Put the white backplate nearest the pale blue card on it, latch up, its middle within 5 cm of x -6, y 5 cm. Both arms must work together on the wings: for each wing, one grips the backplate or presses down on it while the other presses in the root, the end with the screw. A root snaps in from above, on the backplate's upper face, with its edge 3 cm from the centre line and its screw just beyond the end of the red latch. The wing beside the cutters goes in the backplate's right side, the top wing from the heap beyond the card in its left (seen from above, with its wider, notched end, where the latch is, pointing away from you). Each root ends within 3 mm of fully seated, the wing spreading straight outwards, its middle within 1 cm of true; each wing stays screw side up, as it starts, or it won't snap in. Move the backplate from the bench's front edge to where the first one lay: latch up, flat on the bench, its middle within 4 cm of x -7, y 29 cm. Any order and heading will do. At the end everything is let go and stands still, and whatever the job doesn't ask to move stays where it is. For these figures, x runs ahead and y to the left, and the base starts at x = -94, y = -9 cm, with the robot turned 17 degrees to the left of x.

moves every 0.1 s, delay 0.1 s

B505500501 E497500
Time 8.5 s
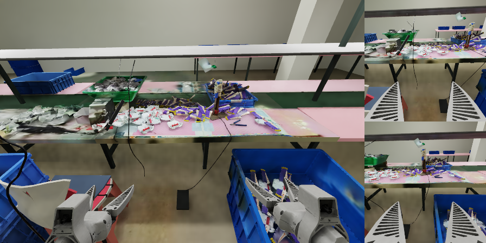C533 R569615329498536593600502501119e552564168 L438617324497539592600502502119e441559163 E500533

B510500500
B515499500
B519499500
B520499500
B521498500
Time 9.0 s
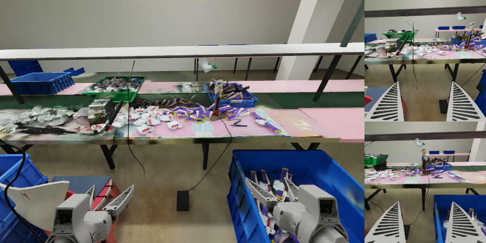C533 R569615330498536593600502501119e552564168 L438617325497539592600502502119e441559164 E500533

B521498500
B521498499
B521497499
B521497500
B521497500
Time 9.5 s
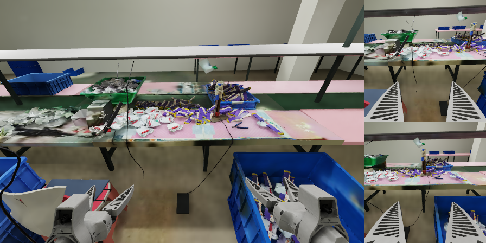C533 R570614330499536593600502501119e552564169 L439616326498539592600502501119e441559164 E500533

B521497500
B521497500
B521496500
B521496499
B521496499
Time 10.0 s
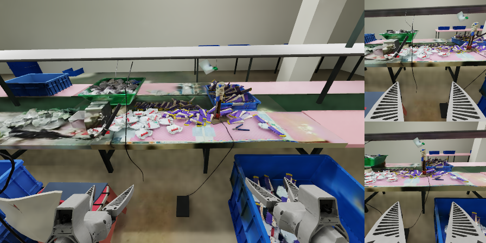C533 R570614332498536593600502502119e555563170 L440616326497539592600502502119e443558165 E500533

B521497500
B521497500
B521497500
B521497500
B521496499
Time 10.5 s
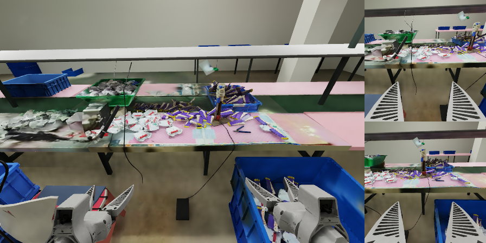C533 R573616330498536593600502501119e556565169 L442617325497539592600502502119e445560164 E500533

B521496499
B521496500
B521497500
B521497500
B522497500
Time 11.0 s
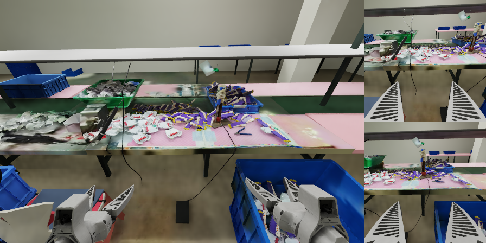C534 R572615332498536593600502501119e555564171 L441617328497539592600502502119e444559166 E500533

B522497500
B522496499
B521496499
B521496500
B521497500
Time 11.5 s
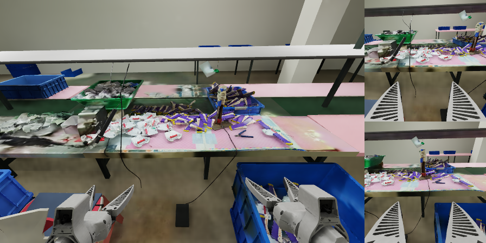C533 R566612335498536593600502501119e550562174 L436614330498539592600502502119e438557169 E500533

B521497500
B521497500
B521497499
B521496499
B521496499
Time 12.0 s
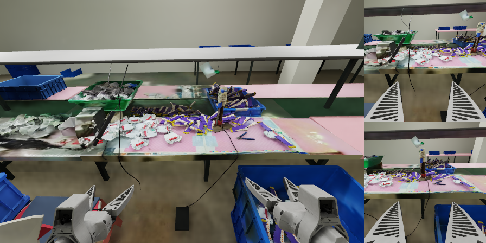C533 R570612331499536593600502501119e553562169 L439614327498539592600502501119e441557165 E500533

B521496500
B521497500
B521497499
B521497499
B521497500
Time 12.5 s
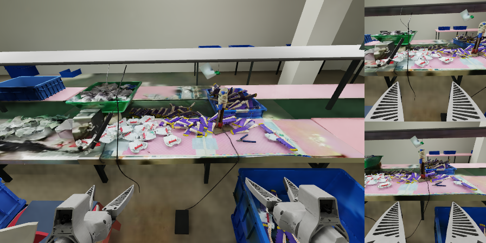C533 R569614331499536593600502501119e551564169 L438616326498539592600502501119e440559165 E500533

B521496500
B521496500
B521496499
B521497499
B521497499
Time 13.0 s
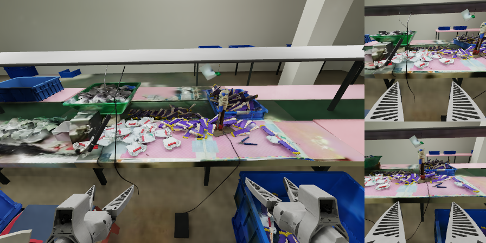C533 R569614330499536593600502500119e550564169 L438616327498539592600502501119e439559165 E500533

B521497500
B521497500
B521496499
B521496499
B521496500
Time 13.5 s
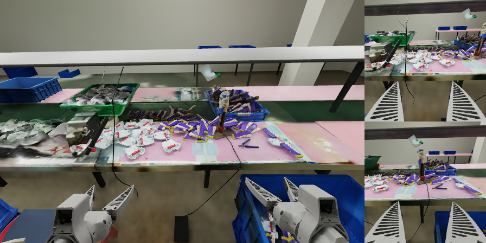C533 R565616333499536593600502501119e548566171 L435618328498539592600502501119e436561167 E500533

B521497500
B522497499
B522497499
B522497499
B521496500
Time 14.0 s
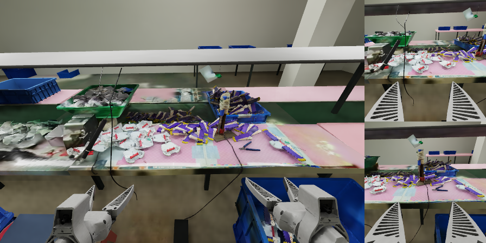C533 R571617333499536593600502500119e553566172 L440618330498539592600502501119e442561168 E500533

B521496500
B521496499
B521497499
B521497499
B521497500
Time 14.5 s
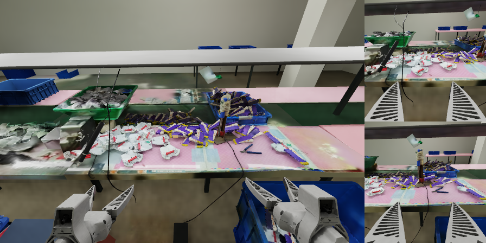C534 R568616327498536593600502502119e553566166 L438618322497539592600502502119e441561160 E500533

B521497500
B521497499
B521496499
B521496499
B521496500
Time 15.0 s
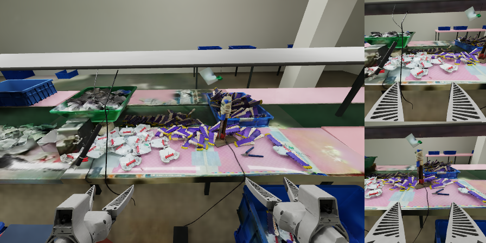C533 R570614331498536593600502501119e553564169 L439616326498539592600502502119e442559164 E500533

B521497500
B521497499
B521497499
B521497499
B521496500
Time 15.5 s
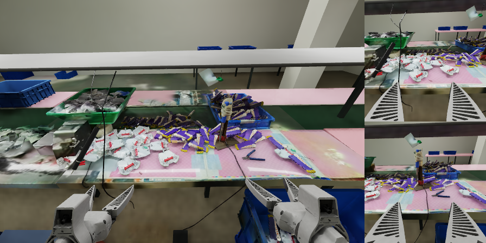C533 R570615332498536593600502501119e553565171 L439617328498539592600502501119e441560166 E500533

B521496500
B521496500
B521497499
B521497499
B521497499
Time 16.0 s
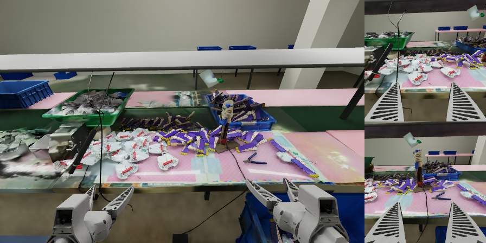C533 R568614331500536593600502500119e549563170 L437616328499539592600502500119e438558167 E500533

B521497499
B521496500
B522496500
B522496499
B522497499
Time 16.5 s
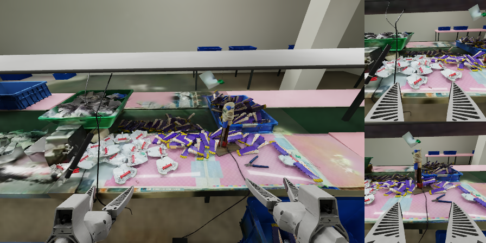C533 R570613331501536593600502498119e548562170 L439615330500539592600502499119e437557169 E500533

B521497499
B521497500
B521497500
B521497499
B521496499
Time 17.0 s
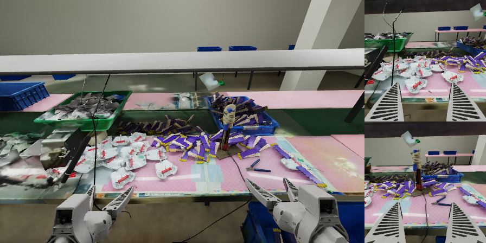C534 R570614329498536593600502502119e554563167 L439616323497539592600502502119e443558161 E500533

B516497500
B511497500
B507497500
hold
hold
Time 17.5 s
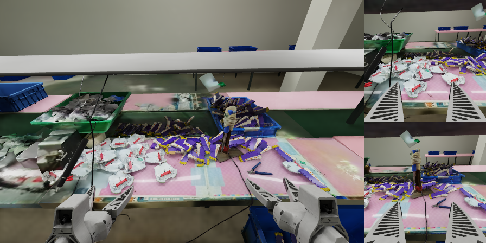C533 R571613331499536593600502501119e553562169 L440615327498539592600502501119e442557165 E500533

hold
hold
hold
R502502506498496497460 L502501503499503503460
R503504511496493495460 L504502507498507507460
R501502513497493496465 L505501508498507508460
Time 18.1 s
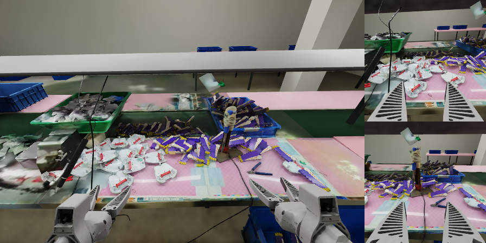C533 R572614331497539592600499504087e556565171 L440615327499540592600505498087e440558166 E500533

R500500512498493496488 L505500507499506506460
R502502516496490494495 L506501509498509509463
R503504521494487492500 L507503512497512512487
R503503525493486491500 L509502515497513513500
R503502526493486490500 L508502515497513514500
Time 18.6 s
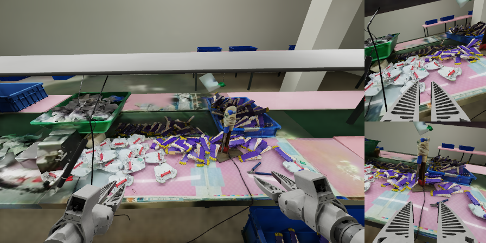C533 R574617338487548587597489521062e571581182 L443617331507545589596521482027e428564172 E500533

R505503526494485489500 L508501515497514514500
R506504525494485489500e565513555 L509501515497514514500
R506504525493485490500 L508501516498514515500
R507504525493485489500 L508500516498514515500
R509503525493486489500 L507502515497513514500
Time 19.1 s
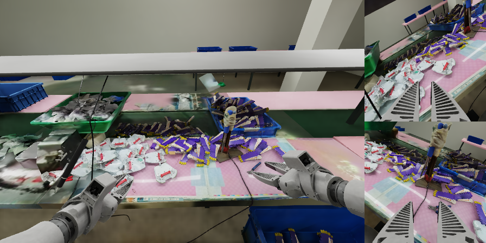C533 R576621350475562574585477548062e601590209 L448619338516554583581540458027e409570188 E500533

R509504524493486489500 L506502515497513514500
R510504524493486489500 L505501516498513515500
R509503525493485489500 L505501516498513515500
R509502526494485489500 L506502516497513515500
R510501526494486489500 L505501516497513515500
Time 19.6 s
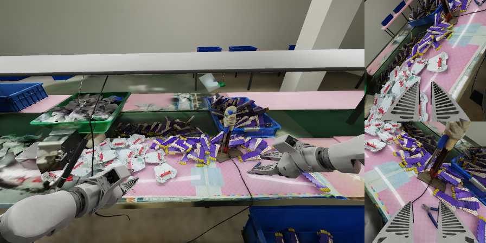C533 R580626360471577557565472571062e622579235 L452621344521564574557554438027e391568211 E500533

R510500526494486489500 L504500517498513515500
R512497528495486488500 L505501517498513515500
R514494530495486488500 L505501516497513514500
R516489534496486489500e499485551 L504499517497513514500
R517483540497486489500e488504553 L503498518498513515500
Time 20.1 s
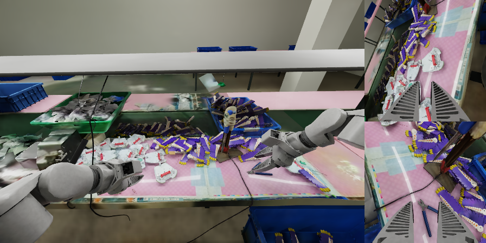C533 R583634367474589536539475589062e630562258 L456624350521574564526559424027e381556239 E500533

R510483544497485490500e482509556 L502496521499513515500
R505485544497484490500e479505557 L501493523500513515500
R504486543498485491500 L501487528501513514500e505492542
R503492538497486492500 L502481533502513515500e508507539
R503500532495486491500 L507483531502513513500
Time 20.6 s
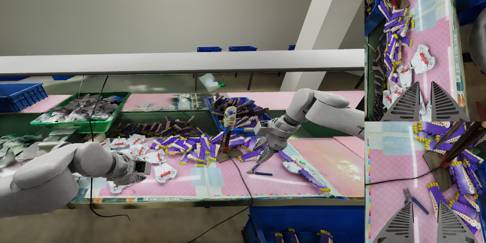C533 R589637380484597519510483598062e621564281 L459630353515584552492553416027e381545262 E500533

R508493537497486491500 L510482531502513512500
R507489541498486492500 L509490524500513512500
R504495536496486491500 L510493523499513512500
R502497535496485491500 L509497521499513513500e514481540
R497493525499491495500 L509495524500514513500
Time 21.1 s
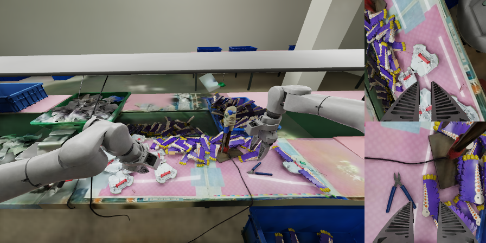C533 R595644391499600504482496598062e611554302 L462631361507590544460543419027e387548280 E500533

R494491513501497499500 L506486531502513513500
R498495504e500487504 L508492526500513513500e522463540
R500497501e502485503 L509492527500513513500
R499490509 L510493528500513512500
R498493506 L511499522499514513500
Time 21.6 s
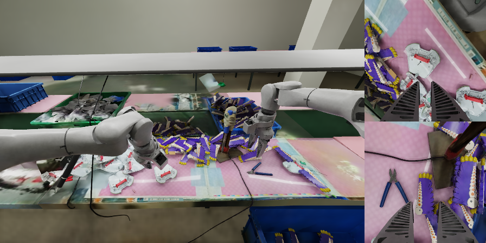C533 R594643395501600503477497597062e605549308 L465634369495592539433526430027e397534299 E500533

R499497502 L510502517498513512500
Re501488502 L510500516499511510500
Re501486503 L507501512499508508500
R499492508 L505500506499504504500e517482511
L504499505499504504500e516481509
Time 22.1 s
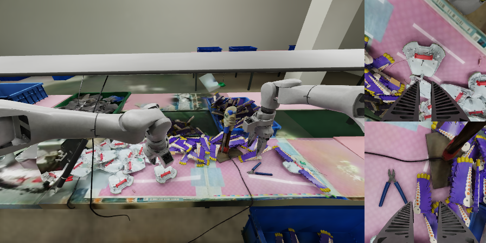C533 R594642396501600504477497597062e605546309 L468638375485592537418510443027e410526310 E500533

L504496510501504504500
L505499508500505504500
Re501487502 L503502505499505504500e518485508
Re500486503 L503502505499504504500e521481508
R499493506 L505495510501504504500
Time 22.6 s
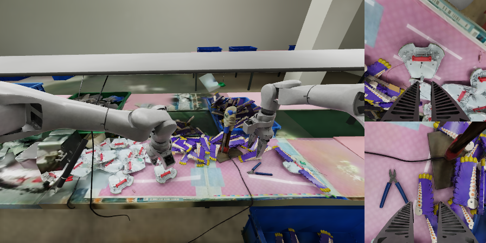C533 R594643395501600503477497597062e606544309 L469640376481591536414502449027e417521314 E500533

L504497507500503503500
R502503497 L501499502
R502503497 Le506491501
Le505491501
L502496504
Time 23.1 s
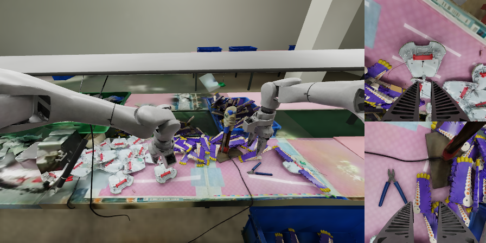C533 R594642396501600504477497597062e606542309 L470639378479591536412499452027e422517316 E500533

L501498502
hold
hold
R497505496503500500500 L499508502501499500500
R495510493506501501500 L499515504501498500500
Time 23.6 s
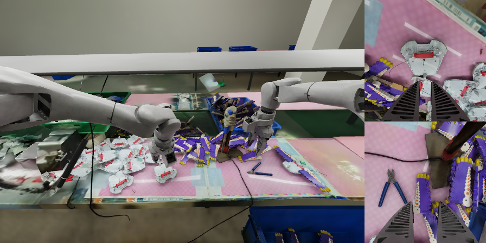C533 R593642396501600505477496597062e606542309 L470639379479591537412500452027e423516316 E500533

R501507494504502500500 L499512503
R505508497 L499510502e513491503
R504510500502500499500 L499509503e515487503
R503513499e503498497 L501501508
R503513497501501499500e502498498 L500502506
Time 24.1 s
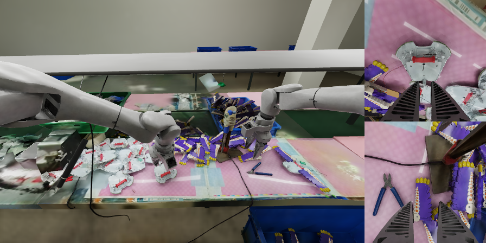C533 R591647394500599510477490597062e611542305 L469645380479591537413500451027e427516318 E500533

R500505502 L498505502
R501505500 L499506500499499500500e510493502
R503506499 L499506500e512491502
R502508498501501500500 L501500505
R501509498 L500502504
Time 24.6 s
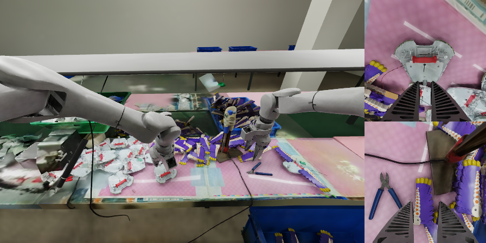C533 R591650395500599513477488597062e612542304 L469647381479591536413500450027e431514319 E500533

R503508496 L499503502
R504505497 L499503500e505496500
R504503498 L499502499e505495500
R504503498 L500498502
R504503498
